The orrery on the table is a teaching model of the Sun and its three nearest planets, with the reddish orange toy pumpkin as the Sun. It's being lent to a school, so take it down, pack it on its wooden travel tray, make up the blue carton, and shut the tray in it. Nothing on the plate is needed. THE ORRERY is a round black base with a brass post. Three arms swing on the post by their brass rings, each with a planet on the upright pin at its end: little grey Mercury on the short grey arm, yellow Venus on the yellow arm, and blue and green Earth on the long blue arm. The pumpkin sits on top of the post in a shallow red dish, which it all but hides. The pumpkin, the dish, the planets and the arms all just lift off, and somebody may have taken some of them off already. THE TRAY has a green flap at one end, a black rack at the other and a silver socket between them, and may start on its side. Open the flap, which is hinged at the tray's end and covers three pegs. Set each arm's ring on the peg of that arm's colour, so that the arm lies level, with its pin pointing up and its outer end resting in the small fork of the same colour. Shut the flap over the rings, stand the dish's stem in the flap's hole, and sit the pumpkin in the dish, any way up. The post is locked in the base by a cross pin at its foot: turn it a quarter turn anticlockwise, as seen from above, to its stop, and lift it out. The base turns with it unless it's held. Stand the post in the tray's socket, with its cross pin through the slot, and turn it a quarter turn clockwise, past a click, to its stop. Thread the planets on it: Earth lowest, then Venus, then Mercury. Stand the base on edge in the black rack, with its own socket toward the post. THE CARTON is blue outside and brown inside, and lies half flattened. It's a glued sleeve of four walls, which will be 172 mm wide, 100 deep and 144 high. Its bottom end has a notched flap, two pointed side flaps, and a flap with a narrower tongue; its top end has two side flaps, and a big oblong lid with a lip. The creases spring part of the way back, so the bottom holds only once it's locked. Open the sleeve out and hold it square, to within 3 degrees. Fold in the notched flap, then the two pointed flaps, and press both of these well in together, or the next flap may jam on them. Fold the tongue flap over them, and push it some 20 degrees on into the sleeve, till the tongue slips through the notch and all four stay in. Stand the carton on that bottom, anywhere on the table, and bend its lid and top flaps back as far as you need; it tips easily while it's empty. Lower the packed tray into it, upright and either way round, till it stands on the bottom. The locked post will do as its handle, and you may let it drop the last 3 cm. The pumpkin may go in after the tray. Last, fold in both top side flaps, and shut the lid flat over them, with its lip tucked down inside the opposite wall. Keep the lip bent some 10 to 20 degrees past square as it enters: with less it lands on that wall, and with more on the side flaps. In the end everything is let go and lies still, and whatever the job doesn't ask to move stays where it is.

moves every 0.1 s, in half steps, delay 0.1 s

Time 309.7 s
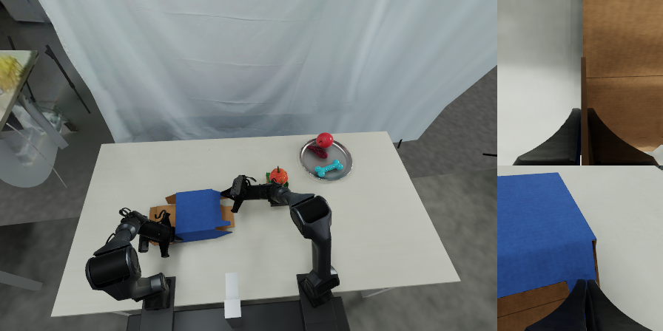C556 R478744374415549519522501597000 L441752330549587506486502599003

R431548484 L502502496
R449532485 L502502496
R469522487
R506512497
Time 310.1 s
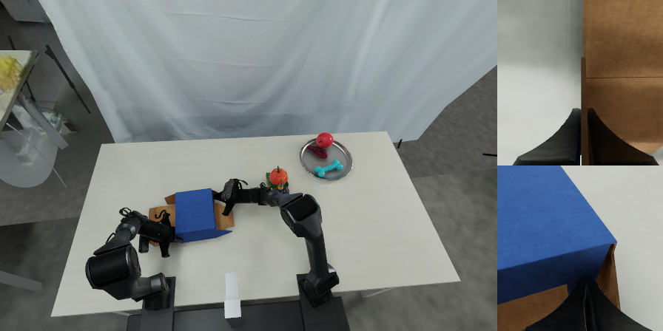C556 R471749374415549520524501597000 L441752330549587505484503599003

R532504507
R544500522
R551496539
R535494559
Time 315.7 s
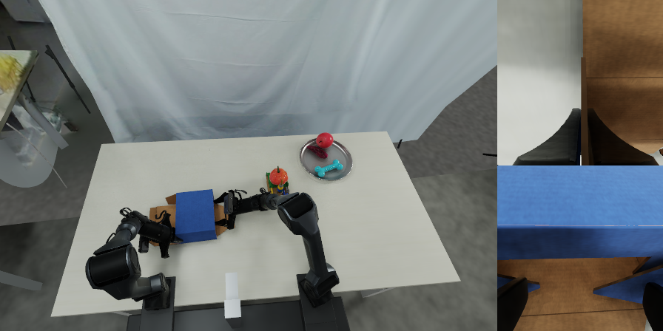C556 R471755359413549499498499600090 L441752330548587504487503599003

R488516479
R492516481
R495514484
R499510488
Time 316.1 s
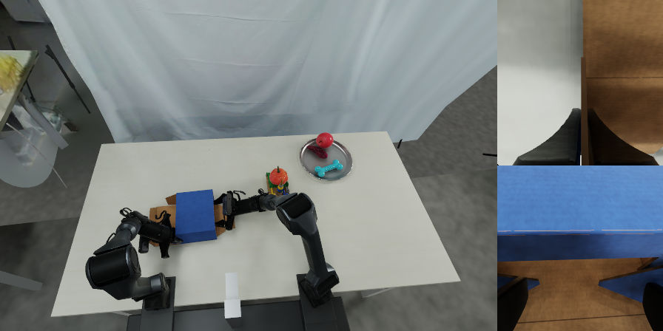C556 R469757357413549498497500600090 L441752329548587504486503599003

R503504494
hold
hold
hold
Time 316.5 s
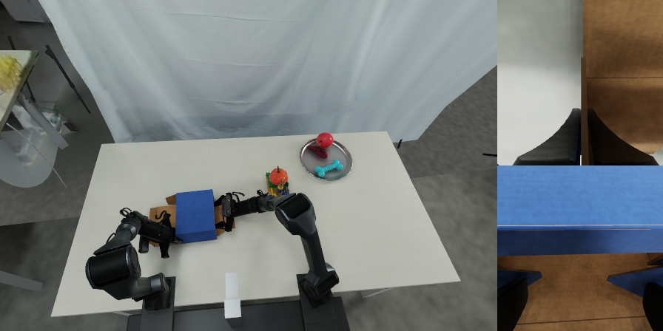C556 R469757357413550497497501600090 L441752329548587504486503599003

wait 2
R536488505
R567480512
R585458516
R590440524
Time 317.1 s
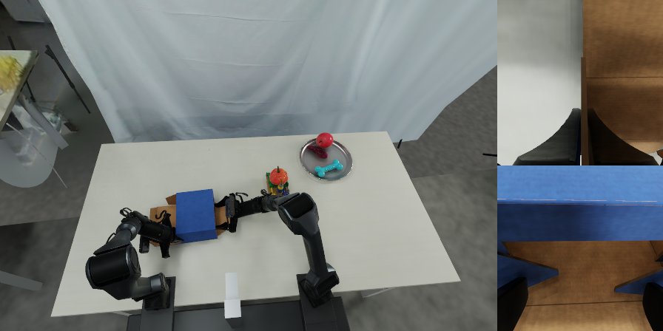C556 R477756356414551495494501600090 L442752330549587505485503599003

R587434516500516502460 L496502500
R586438506498530502460 L496502500
R575466493498544502460 L492500499501500488498
R565494490500552502460 L486500497502500474498
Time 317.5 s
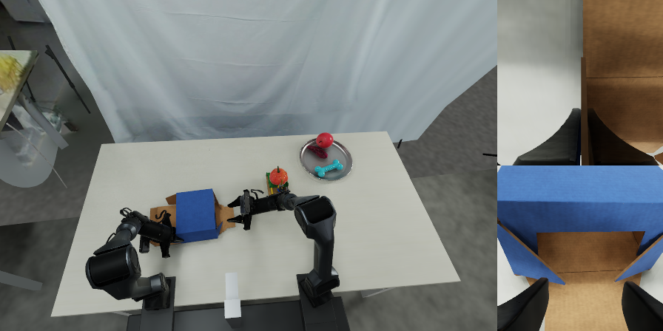C556 R490747354414550502503501600044 L441752330550586505486503599003

R550530505502542502460 L488500497505500470498
R537554517504528500473 L492498497504498474498
R526560524504516500492 L496498498501498484498
R522560522502510502500 L500498498501498490498
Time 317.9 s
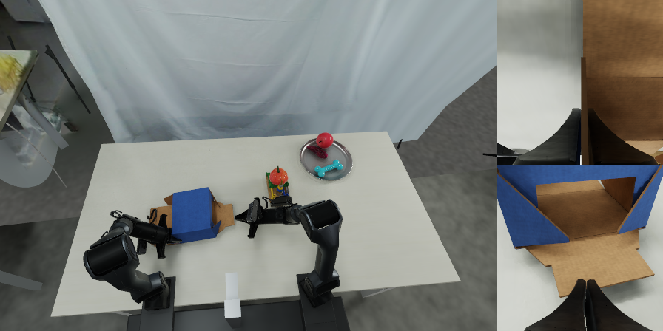C556 R495754352415551515518501598000 L440752330561579506487502599003

R516544520502508502500
R514530519502508502500
R510514517500508502500
R510506517500508502500
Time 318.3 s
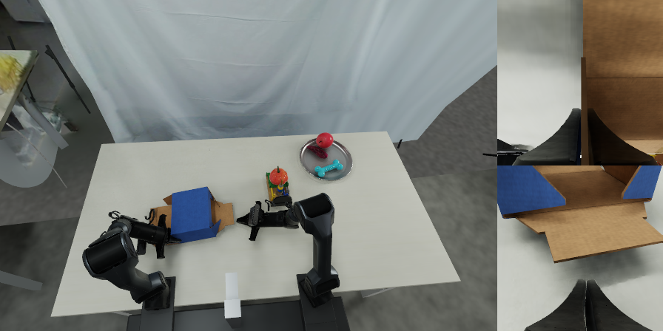C556 R496760352415550515518500598000 L440752330562578507486502599003

R509500517500508502500
R509500517500508502500
R509500517500508502500
R509500517498508502500
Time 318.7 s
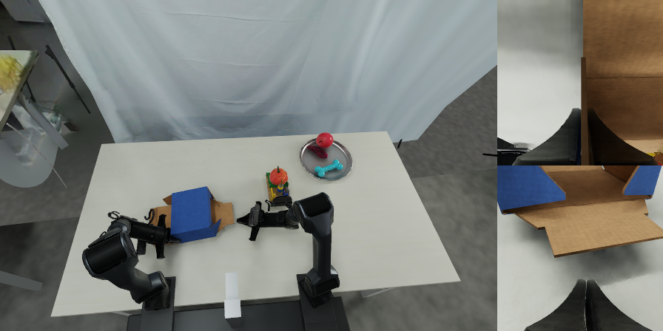C556 R497760353415550516518500598000 L440752330563577507486502599003

R507500515500508500500
R503500508
R501500506
hold
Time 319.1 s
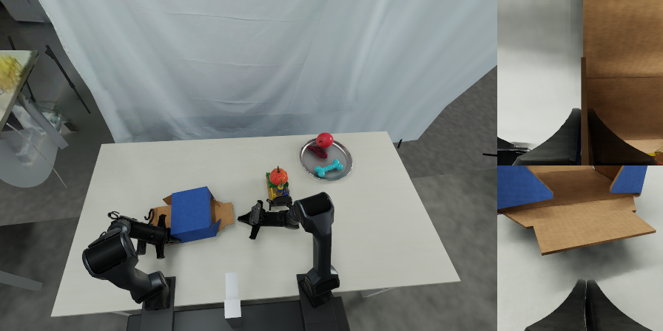C556 R497760355415549519522500598000 L440752330563577507486502599003

hold
hold
R476504494500498500500
R451508489
R445490491
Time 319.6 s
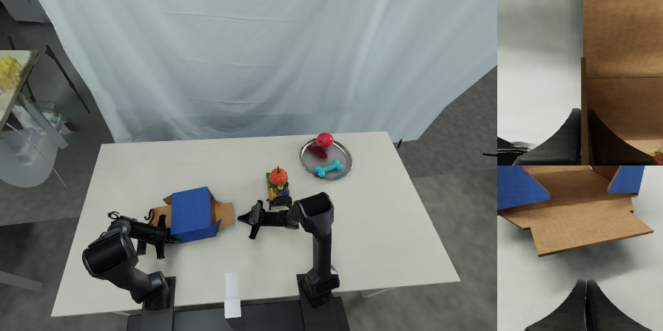C556 R495761354415549518522501598000 L440752330563577507486502599003

R450466497500496500500
R461440505500494500500
R465422507500492500500
R456422500502480500500
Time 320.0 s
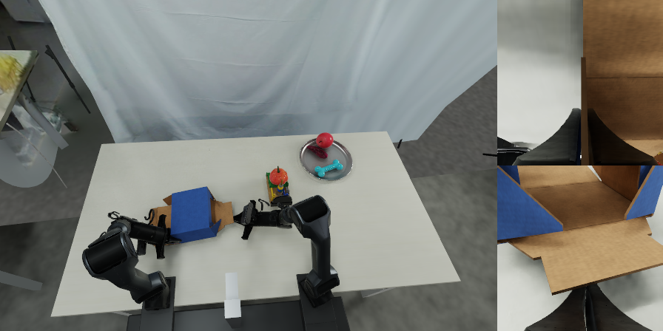C556 R489754353415550517520501598000 L440752330563577507486502599003

R444424495502470500500
R432438492502464500500
R427450487502464500500
R417454480501466506500
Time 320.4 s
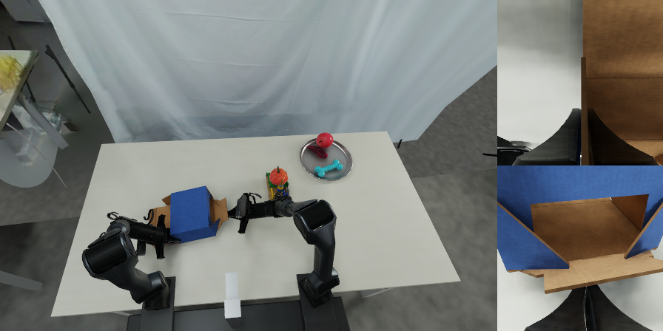C556 R482747354415553505506500600000 L439752330563577508484504599003

R418462476499468508500
R442476481499478506500
R449486481500484504500
R453492484500488504500
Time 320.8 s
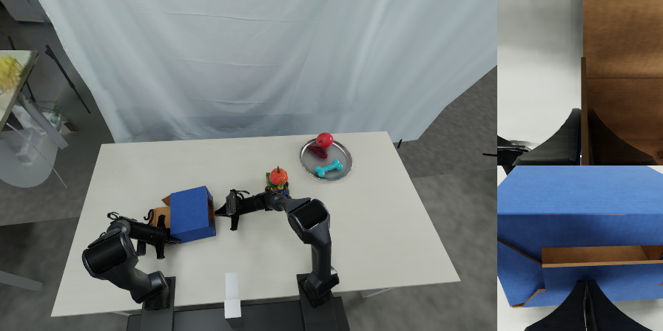C556 R474744353414552496495500600000 L440752330563577507484504599003

R459492486500490504500
R463494487500492504500
R465494489500494504500
R463494489500494504500
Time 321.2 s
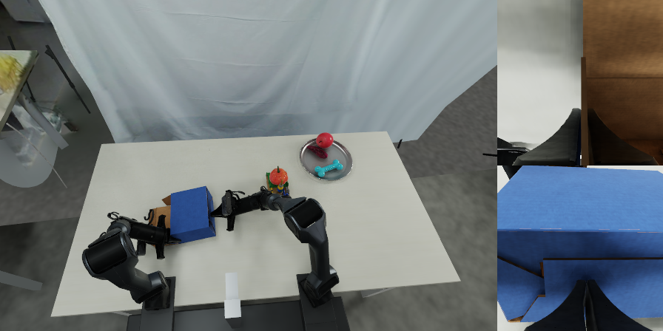C556 R470745352414551493493500600000 L439752330562578508484503599003

R465492487500494504500 L502496498
R463492485500494504500 L504496496
R461492482500494504500 L506494497
R458494480500496504500 L508494497
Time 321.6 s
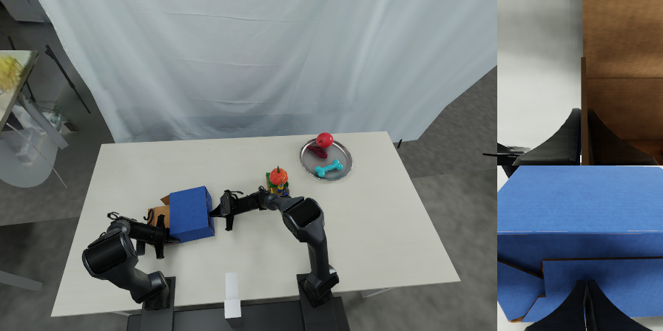C556 R469746353415552493492500600000 L438753330561579509484502599003

R458494480500496504500 L508494497
R463492483500496504500 L506494497
R469492483500494504500 L506494497
R477492488500494504500
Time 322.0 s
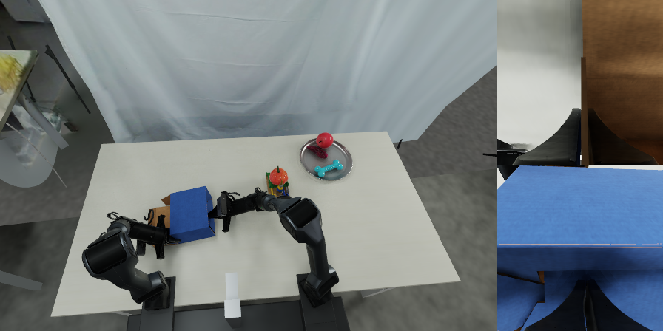C556 R466747351415551493492501600000 L439752330563577507485503599003

R479492492500496504500
R479490492
R481490490
R483490490
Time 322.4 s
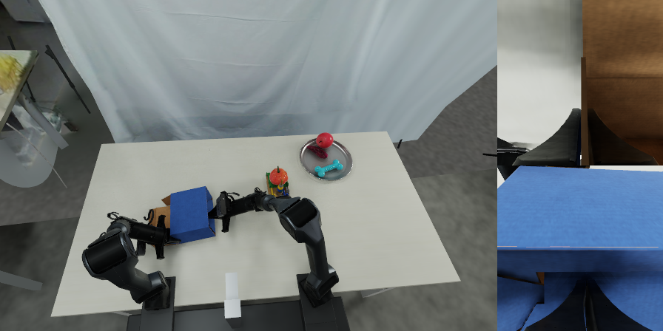C556 R465746351414551492491500600000 L439752330563577507485503599003

R487492493
R492496495
hold
hold
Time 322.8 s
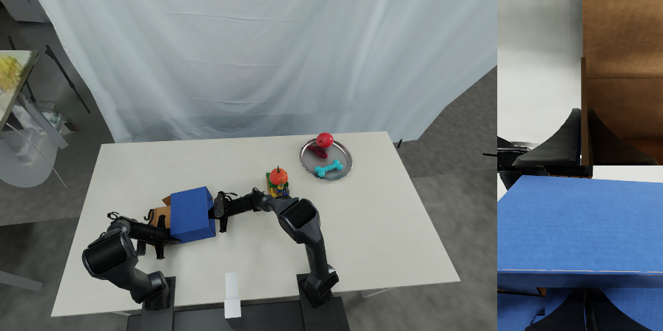C556 R463745351414550492490500600000 L439752329563577507485503599003

hold
R516504501
R532504503
R548506504
R560508507 L498502502
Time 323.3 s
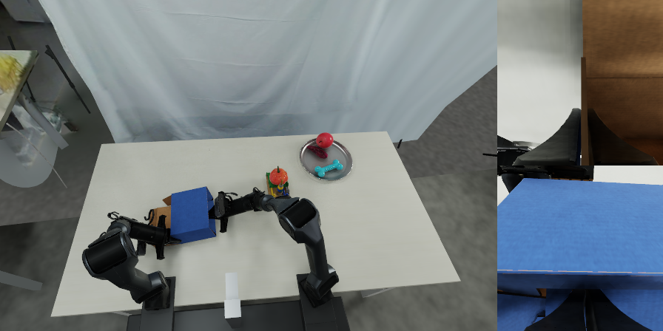C556 R464745350413548490490502599000 L440752329564577506487503599003

R573498515 L494504503
R579488517505502494500 L493504505
R575484517505502494500 L493504505
R555490513504502496500 L493504505
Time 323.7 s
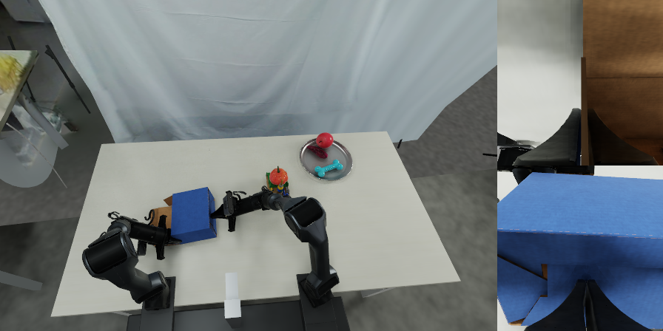C556 R473743351413548490489502599000 L440752329564576506487503599003

R547490512 L494504503
R545492512 L494504503
R547490512 L494504503
R543492512502504496500 L496504504
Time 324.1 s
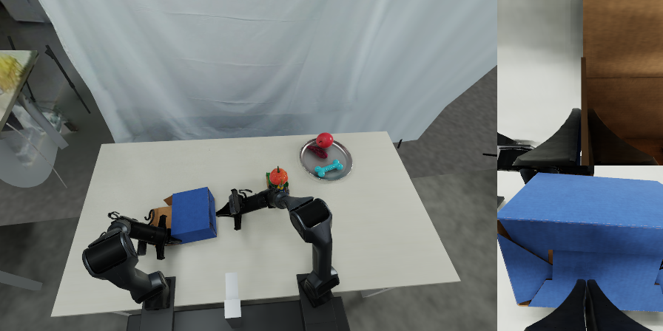C556 R477741351413548489489501599000 L440752329564577506487503599003

R541494512503504494500 L496502502
R537496511503504494500
R537496509
R537496509
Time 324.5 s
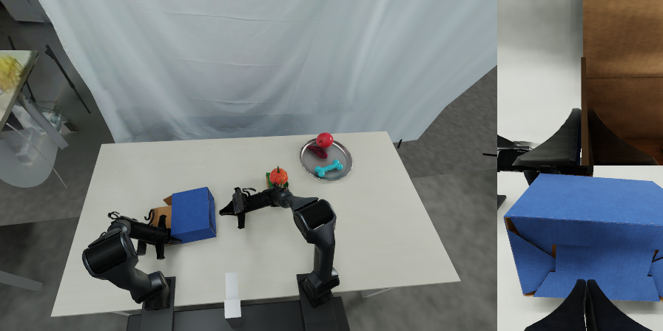C556 R480739352413549490488501599000 L440752329564577507486503599003

R535498509
R529500509
R525502508
R521504508
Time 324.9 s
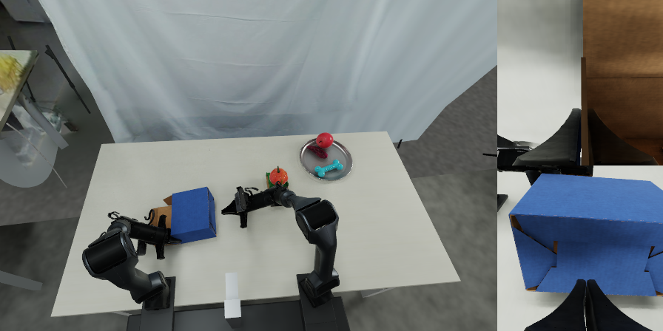C556 R482739352413549489488501599000 L440752329564577507486503599003

R521504508
R521504508
R517504508
R512504505
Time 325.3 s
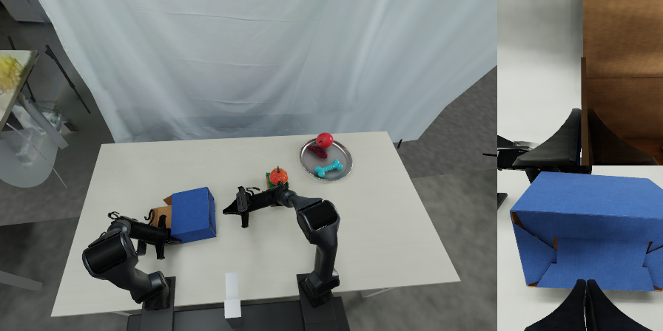C556 R484739353414549490489501599000 L440752329563577507486503599003

R506504505
R502502502
hold
hold
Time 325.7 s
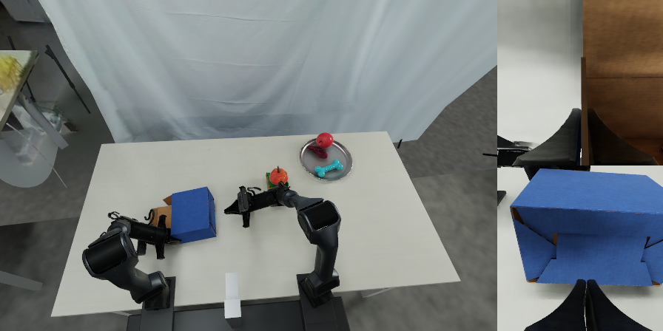C556 R484739353414550491490501600000 L440752329563577507486503599003

hold
hold
R524476484500516504500 L496474498514504501498
R549454468499534506500 L494446497530508501498
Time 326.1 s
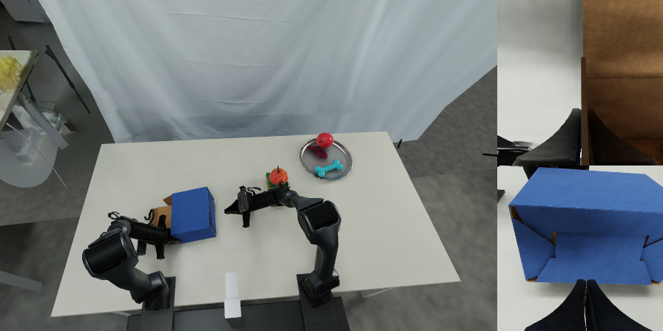C556 R485739352414550492492501600000 L439751330563577509485501599003

R566434458501548510500 L485446489529526517498
R570426460501554510500 L480458478517542530498
R563432466501550510500 L468470479508548545498
R557440469499546510500 L457474484505546553498
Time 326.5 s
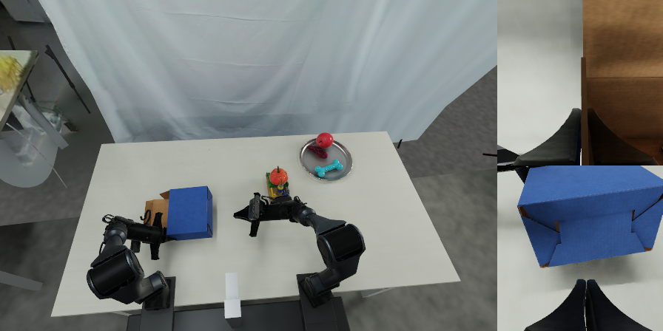C556 R497727344413547516517499599000 L435744328552585511500488599003

R544456480497534508500 L450468493507542555498
R531470487497526506500 L444462501509538557498
R516484495498516504500 L441450513513534559498
R508492501498510502500 L438442522519530560498
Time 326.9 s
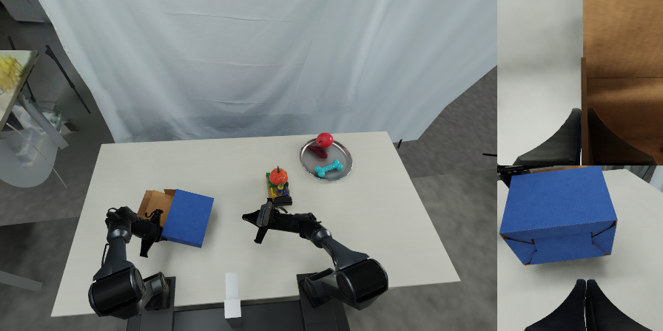C556 R503721340415544529532499595000 L427739328525597507524487596003

R502496502498504502500 L444440539525532557498
R498496502 L451442552529536553498
L464450569534542547498
L474456586538548542498
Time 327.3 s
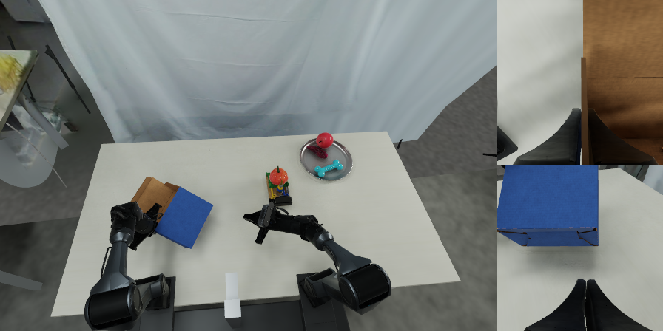C556 R503721341416544531534499594000 L419732334499599517544485588003

L485454595541552538498
L493450600543554538498
L503444599543556538498
L509442599541556538498
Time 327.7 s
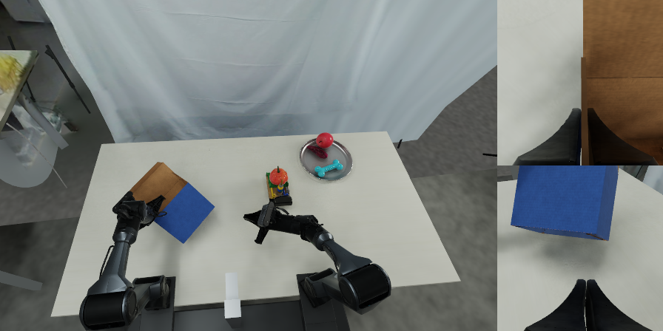C556 R503721341416544531534500594000 L417727346489592538568479570003

L517436596541556538498
L525432595541556536498
L534430591543554536498
L540428590543554538498
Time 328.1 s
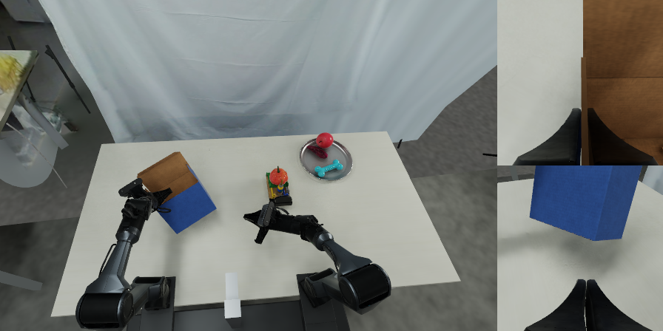C556 R503721341416544531534500594000 L420719359487580559588482544003

L538442592545552538498
L534456591547550540498
L545478582547550534498
L560496570546554528498
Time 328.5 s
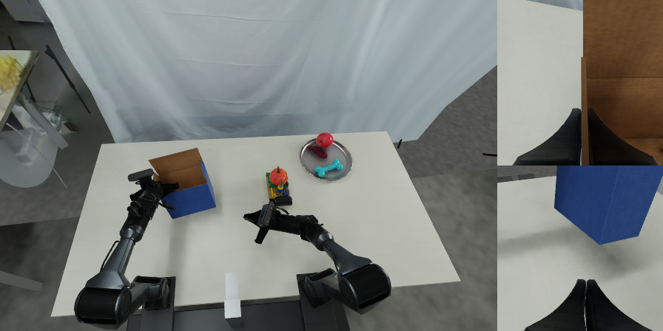C556 R503721341416544531534500594000 L424713372490561578598493517003

L588512548536560521498
L610518530527566516498
L614526504515566509498
L589520496508552505498
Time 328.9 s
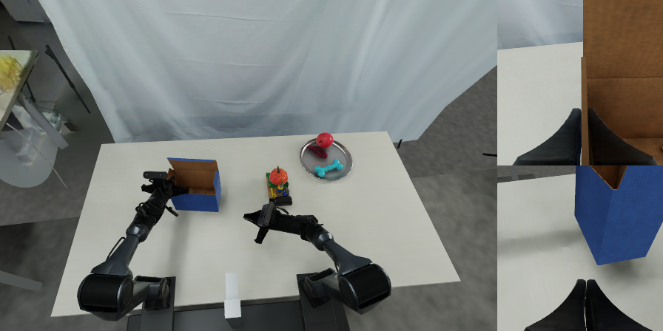C556 R503721341416544531534500594000 L437717377511549587599502486003

L596530481500556498498
L593542474498554496498
L593550470499552494498
L562546482500534496498
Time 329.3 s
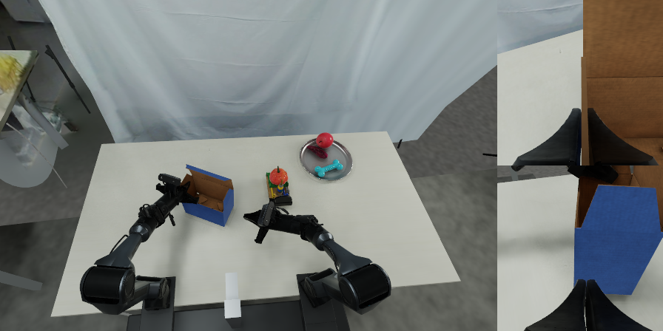C556 R503721341416544531534500594000 L451724373536550579591500458003

L535538493502518498498
L516518501504508498498
L510504505
L508498503
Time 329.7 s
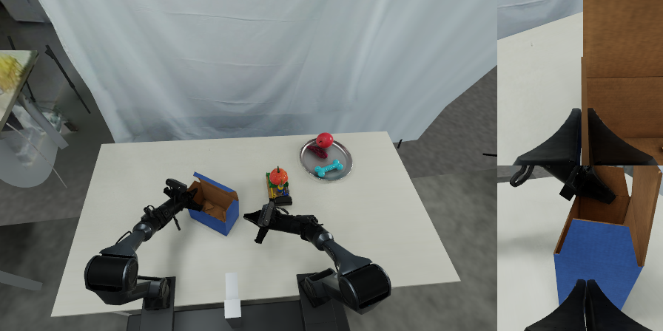C556 R503721341416544531534500594000 L454729372541549577588500452003

L508498503
L508498503
L508498503
L508498503
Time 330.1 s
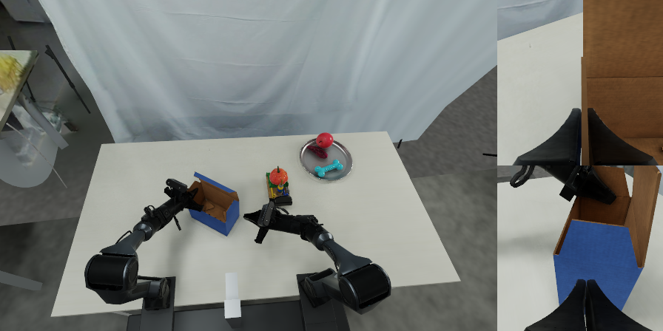C556 R503721341416544531534500594000 L454729372542549576588500452003

L506498503
hold
hold
hold
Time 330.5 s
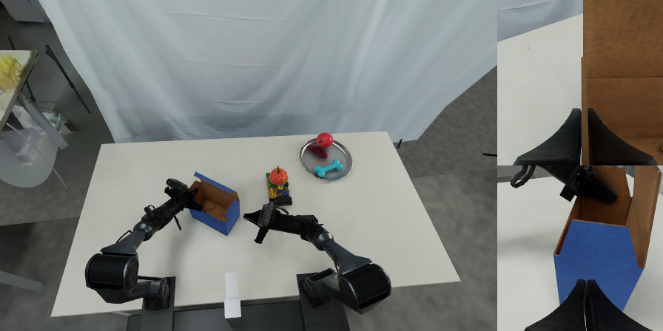C556 R503721340415544530534500594000 L455729372543548577587500451003

R486492475498502500500
R472484451
R466478433496504498500
R480490452496506498500
R484494454502506496500
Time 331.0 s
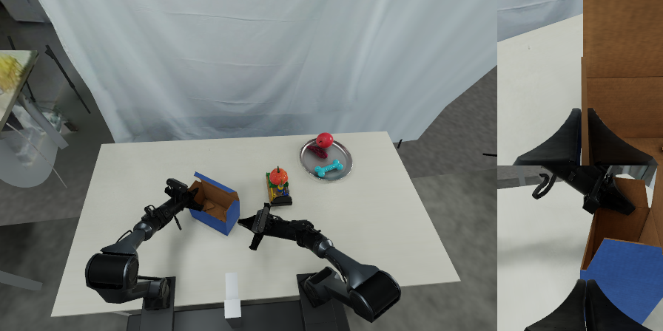C556 R497717332415544529532501595000 L455729372543548577587500451003

R482492450508504497500
R475486441513504491500
R473482443513504487500
R470478453505506488500
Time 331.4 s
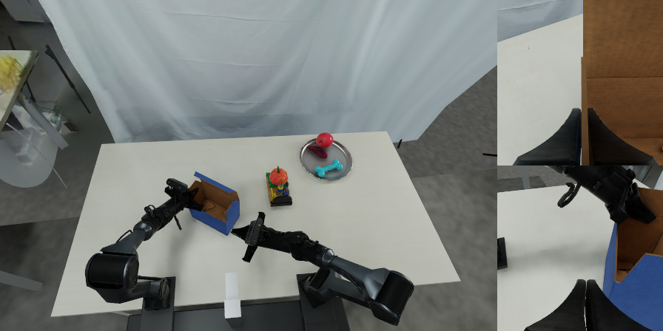C556 R491715322416545531532496595000 L455729372543548577587500451003

R463468462499504494500
R462464480491512491500
R462466497485518485500
R465474513480524474500
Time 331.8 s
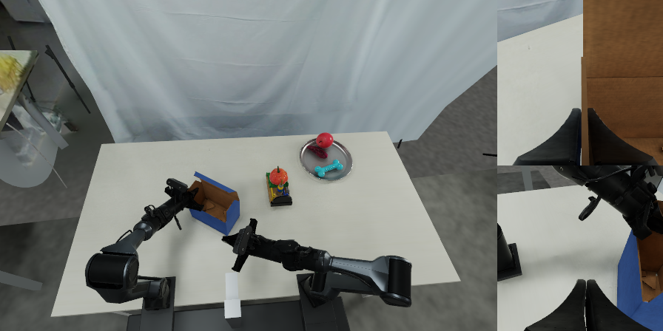C556 R484708317419548533536498593000 L455729372543548577587500451003

R468478521475526470500
R478484546478522472500
R488488567484518474500
R497492582490514475500
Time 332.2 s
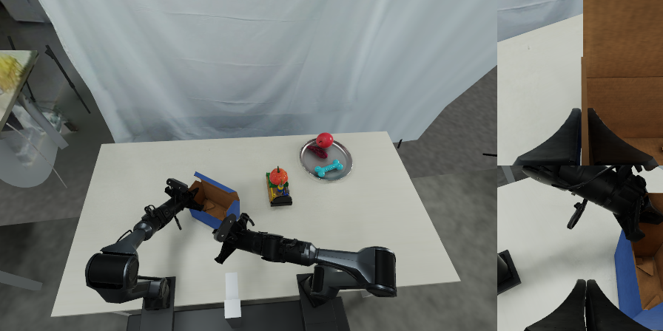C556 R478704323431563536549505587000 L455729372543548576587500451003

R502494589492512477500
R506496591494510479500
R508498591494508481500
R508500561497506488500
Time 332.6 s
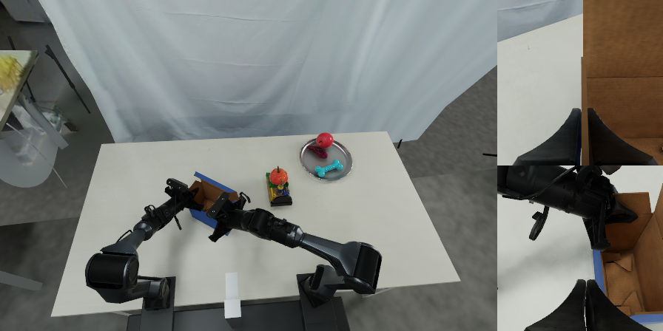C556 R477702337441572537556504583000 L455729372543548576587500451003

R508498561497506488500
R510496569495506486500
R510494587496508482500
R510498561495506486500
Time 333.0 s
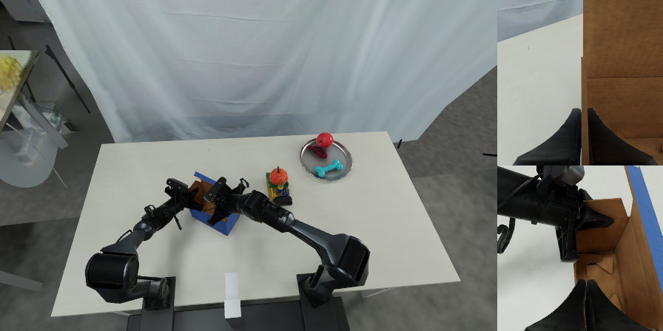C556 R477702348447576537559502580000 L455729372543548576587500451003

R511502531499502492500
R521500532
R533494551
R542490568
